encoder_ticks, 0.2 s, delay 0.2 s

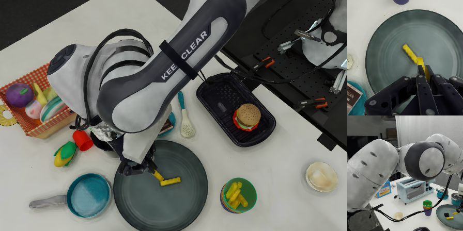R joints -9 48 -5 -78 31 110 38, 681 -52 98, -11 47 -88, 92 38 9, 9. Camera 764 124 756, -30 -34 -89, -76 65 1
1940,2592,1995,1163,2401,3303,2478,9

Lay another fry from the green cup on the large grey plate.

1920,2677,2003,1268,2409,3277,2474,0
